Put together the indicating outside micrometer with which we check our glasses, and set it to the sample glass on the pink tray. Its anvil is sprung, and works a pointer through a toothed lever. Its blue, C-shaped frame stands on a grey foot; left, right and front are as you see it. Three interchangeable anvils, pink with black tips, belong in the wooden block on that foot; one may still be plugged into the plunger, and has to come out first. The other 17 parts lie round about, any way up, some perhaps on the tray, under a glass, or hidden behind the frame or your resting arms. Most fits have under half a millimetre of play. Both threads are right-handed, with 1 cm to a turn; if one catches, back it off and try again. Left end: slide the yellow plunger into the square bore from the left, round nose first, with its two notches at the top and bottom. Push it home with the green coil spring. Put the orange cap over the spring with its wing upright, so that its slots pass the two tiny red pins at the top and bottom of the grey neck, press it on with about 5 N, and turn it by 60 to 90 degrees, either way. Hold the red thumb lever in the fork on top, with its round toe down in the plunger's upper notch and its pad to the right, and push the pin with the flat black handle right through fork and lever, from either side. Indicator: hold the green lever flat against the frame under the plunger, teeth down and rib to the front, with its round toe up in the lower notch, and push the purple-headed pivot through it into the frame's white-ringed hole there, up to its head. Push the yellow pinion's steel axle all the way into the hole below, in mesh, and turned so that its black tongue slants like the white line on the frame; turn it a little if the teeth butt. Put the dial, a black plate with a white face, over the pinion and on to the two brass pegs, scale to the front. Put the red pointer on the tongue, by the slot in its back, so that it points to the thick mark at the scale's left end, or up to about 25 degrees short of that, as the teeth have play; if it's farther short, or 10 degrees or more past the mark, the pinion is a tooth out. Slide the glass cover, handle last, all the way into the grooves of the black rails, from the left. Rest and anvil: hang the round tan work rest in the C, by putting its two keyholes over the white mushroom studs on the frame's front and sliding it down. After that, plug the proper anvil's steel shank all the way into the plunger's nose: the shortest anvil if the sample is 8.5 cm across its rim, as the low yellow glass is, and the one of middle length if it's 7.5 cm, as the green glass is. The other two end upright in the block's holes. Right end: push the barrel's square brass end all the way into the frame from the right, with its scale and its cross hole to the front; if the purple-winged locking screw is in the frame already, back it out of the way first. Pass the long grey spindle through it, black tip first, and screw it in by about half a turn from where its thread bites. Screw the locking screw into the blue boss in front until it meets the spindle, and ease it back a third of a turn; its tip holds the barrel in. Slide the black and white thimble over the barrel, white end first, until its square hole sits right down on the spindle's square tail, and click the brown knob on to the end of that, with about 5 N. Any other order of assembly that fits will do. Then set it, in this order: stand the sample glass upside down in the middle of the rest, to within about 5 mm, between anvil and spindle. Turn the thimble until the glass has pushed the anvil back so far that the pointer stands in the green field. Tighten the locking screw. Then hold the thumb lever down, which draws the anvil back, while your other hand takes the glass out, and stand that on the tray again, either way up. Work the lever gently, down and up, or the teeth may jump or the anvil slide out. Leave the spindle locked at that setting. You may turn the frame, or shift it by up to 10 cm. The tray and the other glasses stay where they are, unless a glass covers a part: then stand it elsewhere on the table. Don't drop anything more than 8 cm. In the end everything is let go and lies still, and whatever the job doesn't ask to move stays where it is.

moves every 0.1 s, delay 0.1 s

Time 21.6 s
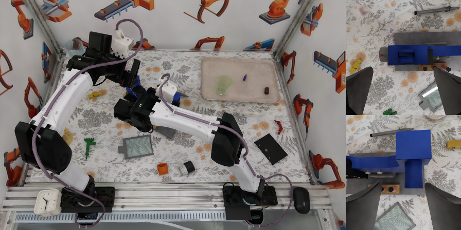C560 R501695368538553576587508451068 L463679395534571562588499452095

R509509498498500492500
R506502499499500496500
R503498500
R501498500
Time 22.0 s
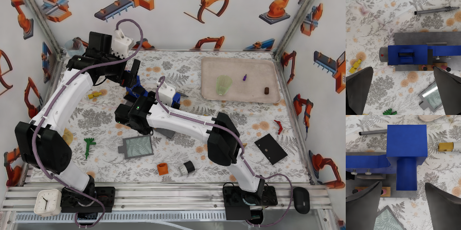C560 R503698367542552575587501451068 L463679395534571562588499452095

hold
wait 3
R499499503500499501500 L501502504501499500500
R499498507 L502503508502499499500
R502498511 L504511511
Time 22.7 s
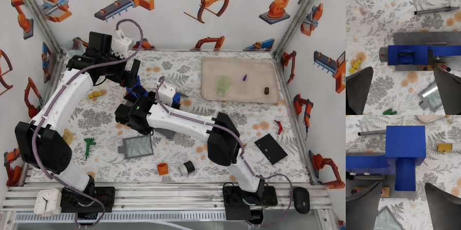C560 R503698367542551575587500451068 L463680395534571562588499452095

R504497514501498502500 L505516513501499500500
R504496514501499503500 L505517511
R506492517502500504500 L505516509
R505485518503500506500 L504513507
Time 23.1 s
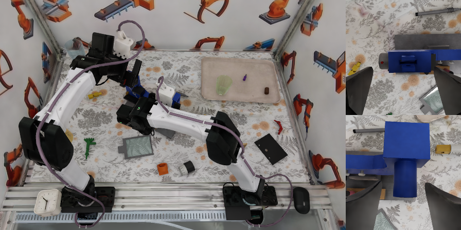C560 R505701368543551574588495453068 L463683398534571561588499452095

R506484517503500506500 L505510506
R505484515503500506500 L505509506
R504484515503500506500 L504508504
R505485514503500506500 L503508503
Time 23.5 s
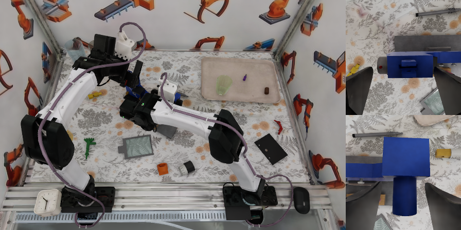C560 R507700372543551574588495452068 L464685399534571561588499452095

R506486514503501506500 L502509502500499500500
R505485513503501506500 L502508501
R502485510503500506500 L502507501
R500485508503500506500 L502506501
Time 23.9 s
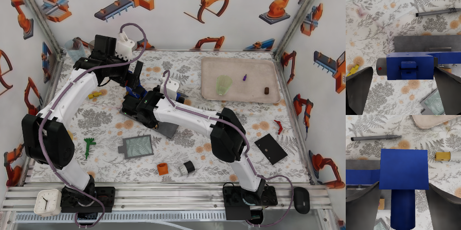C560 R508700374544552574587495452068 L464686399534571561588499452095

R500485506503500506500 L502506501
R500485507503500506500 L502505502
R500485507503500506500 L502504501
R500487506503500505500 L501502502
